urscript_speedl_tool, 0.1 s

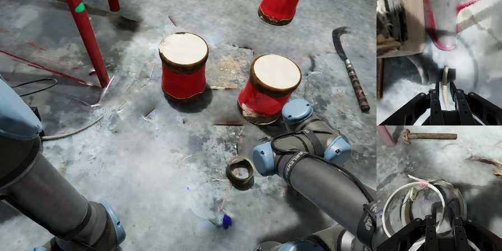R 477 774 321, 54 82 -18, -31 0 -95, 30. L -514 812 439, 0 100 0, -5 0 100, 27. Camera 847, 4 85 52, 100 -5 0

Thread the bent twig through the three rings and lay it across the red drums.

speedl(in_tool([0.002, -0.003, 0.049, 0.00, 0.00, 0.00]), a=5) # right
rq_move(168) # right
speedl(in_tool([0.001, 0.002, 0.040, 0.00, 0.00, 0.00]), a=5) # left
rq_move(174) # left
